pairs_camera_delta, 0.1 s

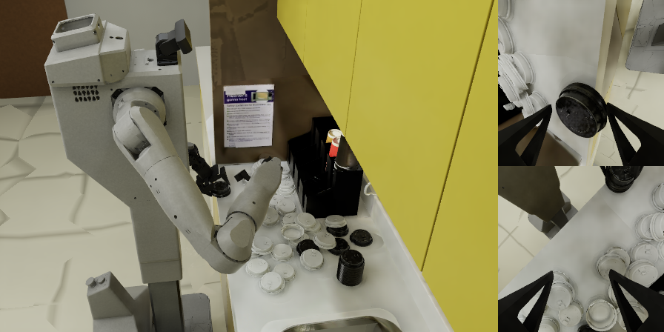R 11 145 1887, -31 63 71, 60 -45 66, 89. L -123 93 2140, 51 67 55, -85 50 19, 88. Camera 1305, 0 -83 -56

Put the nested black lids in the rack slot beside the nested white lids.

R: position x=+0 y=+0 z=+0 grip=+1 | L: position x=+4 y=+4 z=+6 rotation rx=+0.2 ry=+0.1 rz=+0.0 grip=+1
